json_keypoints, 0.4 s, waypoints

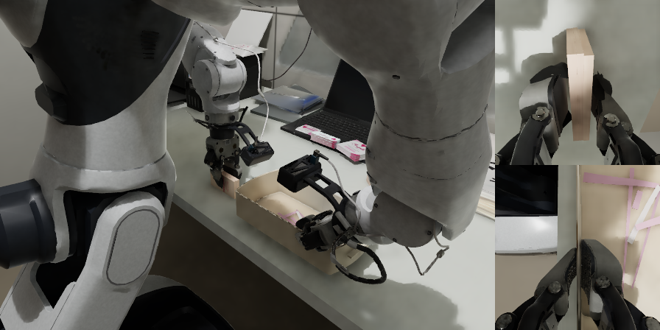R 119 -333 67, 1 74 -67, 100 0 2, 3. L 183 -47 28, -6 -11 -99, -100 0 6, 16. Camera -298 -645 492, 60 64 -48, 73 -68 0
{"right": {"points": [117.8, -422.3, 147.5, 108.1, -333.3, 66.8, 130.7, -333.3, 67.3]}, "left": {"points": [190.9, -34.6, 147.0, 165.4, -47.3, 29.1, 201.5, -47.5, 26.8]}}

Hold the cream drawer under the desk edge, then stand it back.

{"right": {"points": [118.2, -422.8, 136.1, 109.8, -333.8, 55.4, 129.8, -333.8, 55.8]}, "left": {"points": [190.9, -34.6, 147.1, 168.9, -47.2, 28.9, 198.2, -47.3, 27.1]}}
